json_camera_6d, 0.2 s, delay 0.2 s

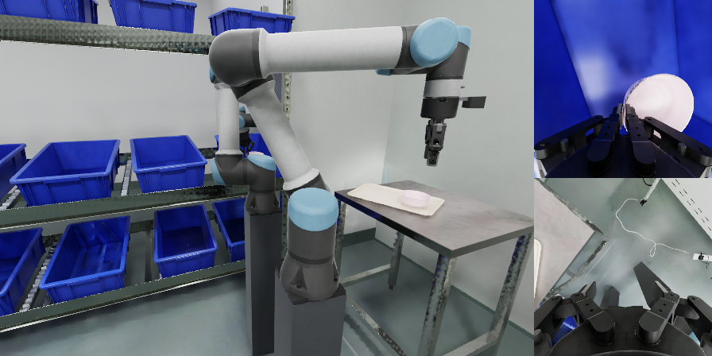R 425 -47 666, 1 96 28, -45 26 -85, 85. L -129 -148 1617, 12 88 46, 98 -18 8, 5. Camera 445, 0 -96 -28
{"right": {"position": [0.425, -0.047, 0.666], "rotation": [0.893, 0.117, -0.436, -0.451, 0.259, -0.854], "gripper": 0.085}, "left": {"position": [-0.129, -0.148, 1.617], "rotation": [-0.156, -0.441, 0.884, 0.980, -0.181, 0.082], "gripper": 0.005}}

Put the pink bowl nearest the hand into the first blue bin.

{"right": {"position": [0.425, -0.047, 0.666], "rotation": [0.893, 0.117, -0.436, -0.451, 0.259, -0.854], "gripper": 0.085}, "left": {"position": [-0.135, -0.069, 1.652], "rotation": [-0.159, -0.438, 0.885, 0.980, -0.182, 0.086], "gripper": 0.000}}
